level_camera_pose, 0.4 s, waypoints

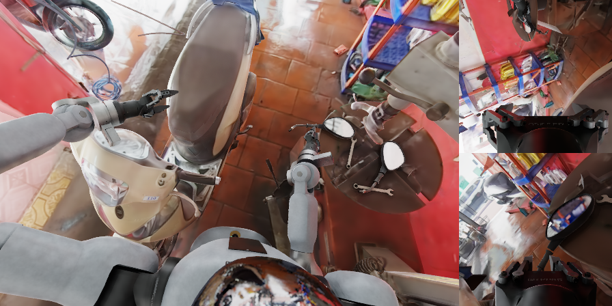R 380 888 451, 40 43 81, 49 65 -58, 29. L -186 633 438, 76 40 51, -49 87 6, 102. Camera 962, 0 93 36, 100 0 0
R595722363540543581549565442029 L454658359576540551451587506102

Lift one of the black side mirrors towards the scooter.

R583724364548554569522569431029 L454658359576540551451587505102
